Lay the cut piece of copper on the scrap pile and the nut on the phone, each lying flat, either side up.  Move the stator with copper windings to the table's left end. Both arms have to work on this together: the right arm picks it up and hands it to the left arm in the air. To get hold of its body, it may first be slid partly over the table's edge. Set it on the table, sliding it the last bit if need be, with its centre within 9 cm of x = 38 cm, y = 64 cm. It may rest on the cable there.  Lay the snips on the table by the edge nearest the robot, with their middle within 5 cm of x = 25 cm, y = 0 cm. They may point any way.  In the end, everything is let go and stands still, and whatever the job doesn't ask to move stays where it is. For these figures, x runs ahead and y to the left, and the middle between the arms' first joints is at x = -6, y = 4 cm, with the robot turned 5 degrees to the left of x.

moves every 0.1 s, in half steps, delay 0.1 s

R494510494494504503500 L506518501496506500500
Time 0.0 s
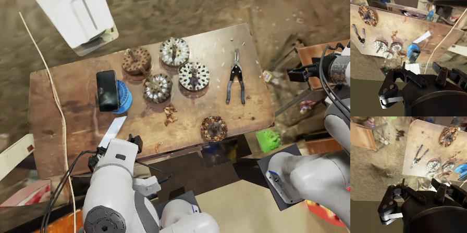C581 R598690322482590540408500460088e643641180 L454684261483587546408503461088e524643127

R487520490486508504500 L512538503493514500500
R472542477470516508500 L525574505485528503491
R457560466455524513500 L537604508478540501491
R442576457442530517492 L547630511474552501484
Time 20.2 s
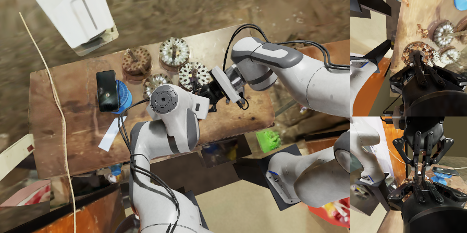C581 R509729293419528449447500585023e604620259 L512724295523596515447500585016e494615175

R500502500500500500540
R501502498499500502531
R503502495499500502523 L497498505
R505504491497500501514 L493500508
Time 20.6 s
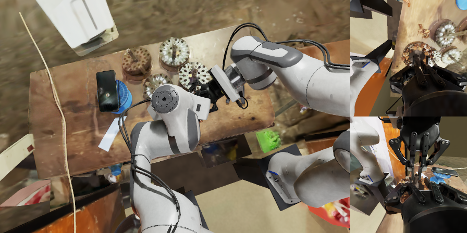C581 R508728294419527449446500584052e604620259 L513724294524596513448501585016e494615175

R507510495499502497506 L493496512
R507518500 L497486517506500501490
R507520500 L499480518507500500490
R506520497 L500478516507500500490
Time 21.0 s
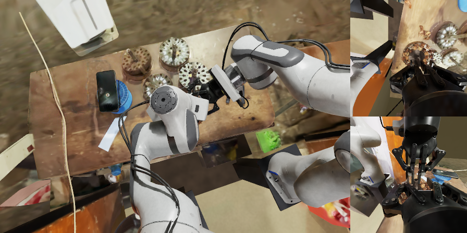C581 R508726293419526448446499584062e604619259 L512727293523596512447502585016e495615176

R505518499 L502480513
R503516499 L503482506
R499510502 L503486502
R496506502 L504492498
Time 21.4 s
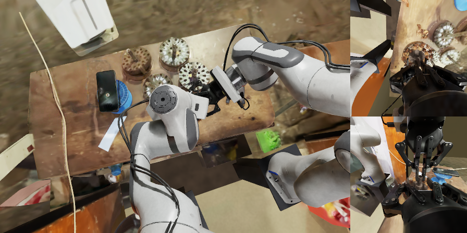C581 R509728293419527448447501585062e604619259 L512725295523596515447500585016e495615176

R515496514 L503496495
R534488525 L503500495
R569486545505496499500 L482502487
R600484563510492494500 L461502480
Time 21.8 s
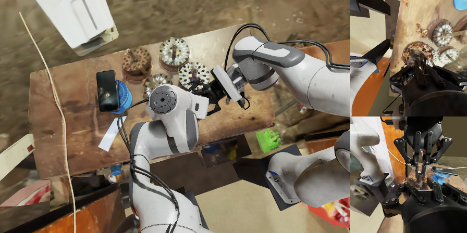C581 R510729295418528450448500585062e605619259 L512724296523596516447499585016e494615175

R616502575525478485500 L420502463
R620522579538468478500 L384500449
R613540580547458472500 L355498434
R606554580553454468500 L342498426
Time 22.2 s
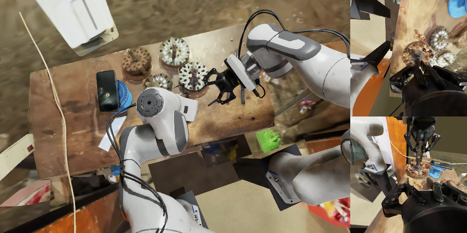C581 R526730306424541449442494581062e609619260 L501724293523596516447499585016e493616173

R604562584557452466500 L338498424
R605568586558452464500 L343500427
R607572590555452465500 L346506434
R611574592555452465500 L347510441
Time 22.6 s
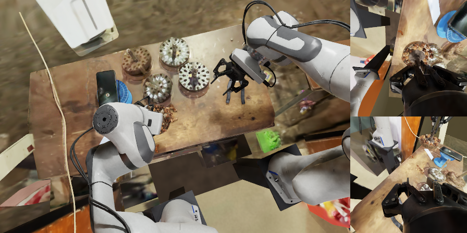C581 R541738317444567451425485565062e609619260 L475724284523596516447498584016e491617166

R612574593555452465500 L345516452496496500490
R613576591553450464500 L340518460496488500490
R608576588554450462500 L333526472493478500490
R606578585554450462500 L329534479492470502490
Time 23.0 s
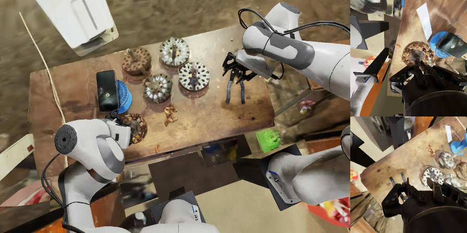C581 R557748331467588466412484544062e609619261 L452726276523595520443497582016e489618165

R590584568549454464500 L326544489492464502490
R576590553545456466500 L325550498493460500490
R554598538535462472512 L322556508495460501490
R539606528528466475512 L318560510494460503490
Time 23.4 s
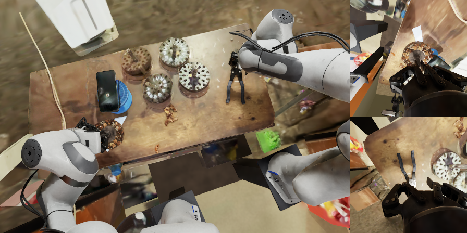C581 R569759342488598487403491524064e607620263 L429730271521595523429499570016e487616176

R526602520521472480516 L316568511491458504490
R517596515517476482507 L316576511491458504490
R513568510510482487505 L342596510490468506490
R512542507504486489500 L369616507490478506490
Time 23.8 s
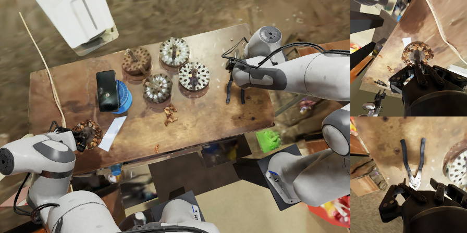C581 R571772345496600499401496513081e602623268 L405737271516595528416499554016e483617197

R514522508501490491500 L408636507489488503490
R514508508500492493500 L437646505490494501490
R514506508500494493500 L457632503493496500490
R514506508500494493500 L466612499
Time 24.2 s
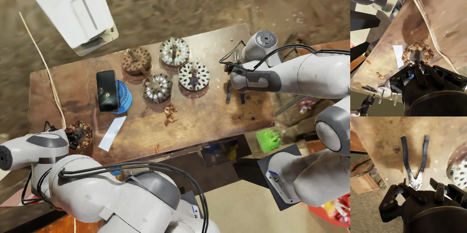C581 R571775344498600500401498511080e600625270 L394753273514596526412499548016e478625218

R510506506499494495500 L472582496
R504506505 L476558493
R502506501 L479544492
R500504500 L483540490
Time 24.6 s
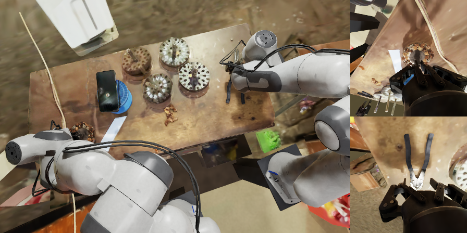C581 R572775345500600501400500508080e600625271 L392764274514596524413500548016e475631227

L485534489
L487530486
L488526484
L490522485
